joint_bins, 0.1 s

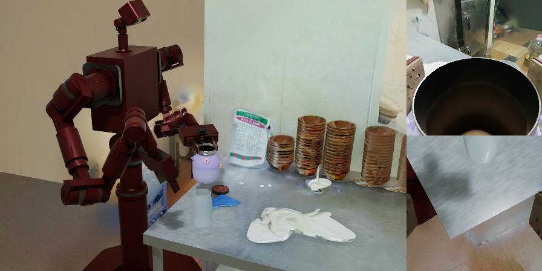R joints 135 -59 -80 -103 63 136 -34, 359 -382 192, 20 36 -91, 85 -53 -3, 74. L joints 69 103 -27 -95 13 39 -25, 393 -108 222, 61 -77 -18, -79 -62 0, 67. Camera 955 -1677 881, -32 88 -34, 94 34 0

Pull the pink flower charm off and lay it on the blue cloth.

131 122 127 143 130 124 112 255 128 128 128 128 128 128 128 89
